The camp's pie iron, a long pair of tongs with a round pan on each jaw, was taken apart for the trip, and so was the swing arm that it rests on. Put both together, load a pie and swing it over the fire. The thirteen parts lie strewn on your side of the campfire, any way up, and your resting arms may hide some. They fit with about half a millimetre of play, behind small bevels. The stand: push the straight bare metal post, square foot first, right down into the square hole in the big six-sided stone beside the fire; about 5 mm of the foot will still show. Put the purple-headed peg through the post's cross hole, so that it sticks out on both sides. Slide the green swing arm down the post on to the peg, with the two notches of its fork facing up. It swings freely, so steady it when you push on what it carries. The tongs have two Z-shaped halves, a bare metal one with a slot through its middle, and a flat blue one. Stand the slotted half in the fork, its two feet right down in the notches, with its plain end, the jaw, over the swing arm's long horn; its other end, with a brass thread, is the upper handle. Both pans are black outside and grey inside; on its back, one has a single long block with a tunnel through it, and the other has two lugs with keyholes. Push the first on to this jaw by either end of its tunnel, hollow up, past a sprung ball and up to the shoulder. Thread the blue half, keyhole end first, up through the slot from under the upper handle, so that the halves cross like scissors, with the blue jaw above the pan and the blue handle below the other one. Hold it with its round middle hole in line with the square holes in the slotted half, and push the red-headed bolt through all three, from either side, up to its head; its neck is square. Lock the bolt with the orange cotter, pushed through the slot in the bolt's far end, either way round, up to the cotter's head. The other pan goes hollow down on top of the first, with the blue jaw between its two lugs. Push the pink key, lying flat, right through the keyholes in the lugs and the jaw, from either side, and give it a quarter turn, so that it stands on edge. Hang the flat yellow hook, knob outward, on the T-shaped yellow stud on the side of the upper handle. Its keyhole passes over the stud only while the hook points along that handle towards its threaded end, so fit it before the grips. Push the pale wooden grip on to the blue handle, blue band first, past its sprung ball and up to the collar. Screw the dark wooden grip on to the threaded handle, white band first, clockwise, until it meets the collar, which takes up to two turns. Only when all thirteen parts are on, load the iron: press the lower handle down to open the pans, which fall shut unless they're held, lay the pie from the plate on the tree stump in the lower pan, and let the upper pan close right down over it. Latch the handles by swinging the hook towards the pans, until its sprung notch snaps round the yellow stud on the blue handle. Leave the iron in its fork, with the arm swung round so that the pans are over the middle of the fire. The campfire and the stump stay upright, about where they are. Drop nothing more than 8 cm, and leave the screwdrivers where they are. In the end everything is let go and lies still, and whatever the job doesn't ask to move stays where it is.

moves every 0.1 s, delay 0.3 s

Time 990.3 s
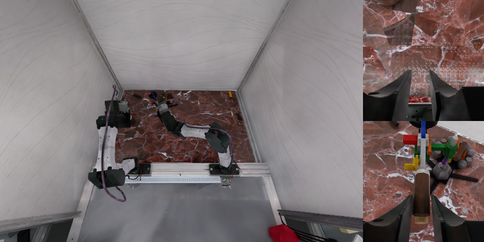C559 R470697393457519588588489545024 L421686360499582557600500501021

R500499500500500500516
R500499500500500500512
hold
hold
hold
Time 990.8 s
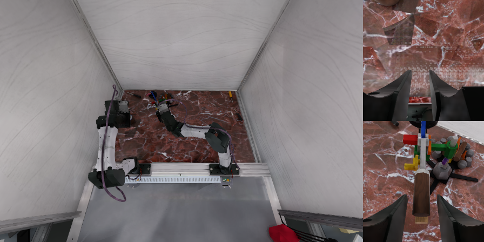C559 R470697393457519588588489545039 L421686360499582557600500501021

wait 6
R507498489
R515498477
R519495469500496500500
R518483468501493501500
R519475479502491504461
R522476488502489505461
